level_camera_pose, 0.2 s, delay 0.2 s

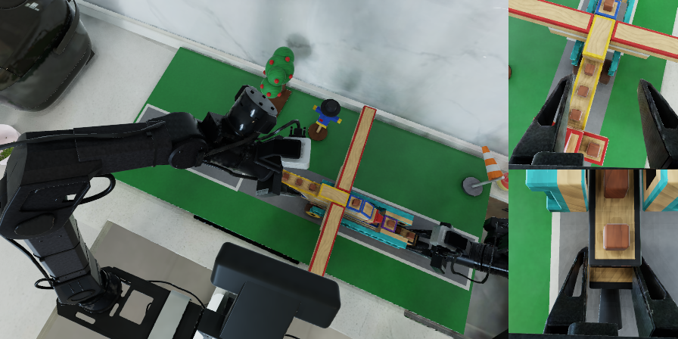R 384 690 28, -64 71 29, 41 0 91, 31. L 84 499 132, 78 61 -14, -14 -5 -99, 49. Camera 740, 0 96 29, 100 0 0
R596672257436571529541500591031 L521625283578561486486495401049

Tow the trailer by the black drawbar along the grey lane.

R596672257436571529541500591000 L505620286575566497502494400050
